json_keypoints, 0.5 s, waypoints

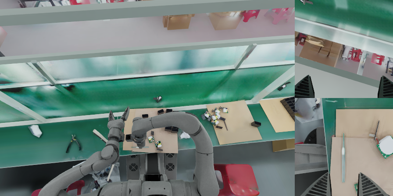R 298 90 132, 0 0 -100, 100 1 0, 49. L 475 230 371, 94 0 -35, -10 95 -28, 119. Camera 39 36 1324, 49 0 -87, 0 -100 0
{"right": {"points": [298.1, 89.7, 252.3, 263.9, 89.6, 132.3, 332.7, 90.1, 132.3]}, "left": {"points": [362.4, 229.6, 413.4, 467.4, 295.8, 351.7, 481.9, 163.2, 390.3]}}

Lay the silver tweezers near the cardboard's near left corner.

{"done": true}
